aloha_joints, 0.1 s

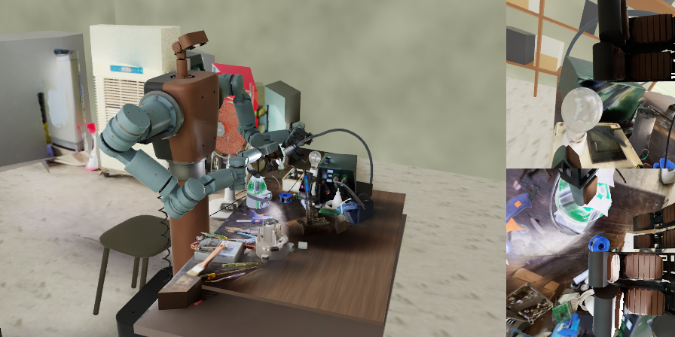R joints 136 -107 5 60 -48 7 -109, 257 172 136, 21 -3 -98, -45 -89 -7, 68, tips -74 -66 114, -90 -145 119, -67 -158 116, -14 -82 62, 5 -92 52. L joints -92 -63 -136 66 -111 -131 -33, 366 419 144, 80 2 -60, 32 -86 40, 147, tips -81 47 121, -118 210 87, -92 222 82, -12 82 61, 8 92 53. Camera 862 -1613 842, -32 88 -34, 94 34 0
[-1.613, -1.102, -2.381, 1.152, -1.935, -2.281, -0.568, 1.00, -0.081, 0.047, 0.121, -0.118, 0.210, 0.087, -0.092, 0.222, 0.082, -0.012, 0.082, 0.061, 0.008, 0.092, 0.053, 2.371, -1.871, 0.086, 1.053, -0.837, 0.125, -1.900, 0.47, -0.074, -0.066, 0.114, -0.090, -0.145, 0.119, -0.067, -0.158, 0.116, -0.014, -0.082, 0.062, 0.005, -0.092, 0.052]

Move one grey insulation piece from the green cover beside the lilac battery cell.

[-1.616, -1.097, -2.383, 1.146, -1.939, -2.285, -0.570, 1.00, -0.081, 0.047, 0.121, -0.118, 0.210, 0.087, -0.092, 0.222, 0.082, -0.012, 0.082, 0.061, 0.008, 0.092, 0.053, 2.369, -1.872, 0.088, 1.051, -0.837, 0.127, -1.901, 0.50, -0.074, -0.066, 0.114, -0.090, -0.144, 0.119, -0.067, -0.157, 0.116, -0.014, -0.082, 0.062, 0.005, -0.092, 0.052]
